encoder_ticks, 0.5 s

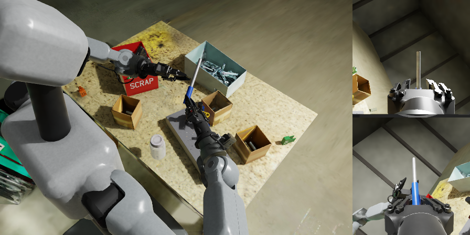R joints -63 -3 14 127 125 -5 -28, 417 -69 360, 45 89 2, 60 -29 -74, 19. L joints 138 29 -90 -111 -141 5 35, 466 -8 389, 31 -94 15, -51 -3 86, 43. Camera -48 -480 1045, 43 44 -79, 71 -70 0
1326,2013,2207,3494,3473,1996,1726,19,3624,2383,1027,787,441,2100,2448,43

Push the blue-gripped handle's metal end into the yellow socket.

1450,2061,2122,3464,3343,1951,1669,0,3624,2383,1027,787,441,2101,2448,44
